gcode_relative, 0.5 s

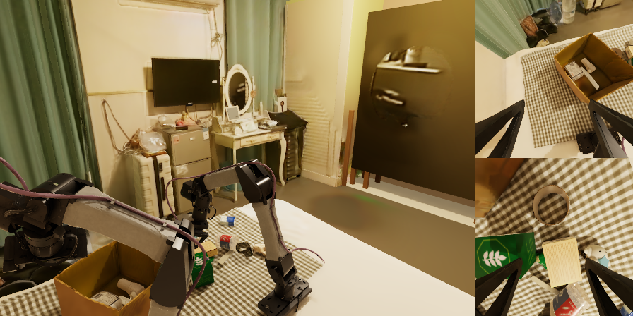R 377 -138 106, 9 25 -96, 88 -46 -4, 89. L 230 340 361, 65 -6 -76, -25 -96 -13, 90. Camera -439 409 772, 68 -66 -32, -69 -72 0

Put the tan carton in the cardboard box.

T1 G91 G1 X-0.2 Y-27.6 Z-17.3 A-0.5 B-0.5 C4.0 S89.4
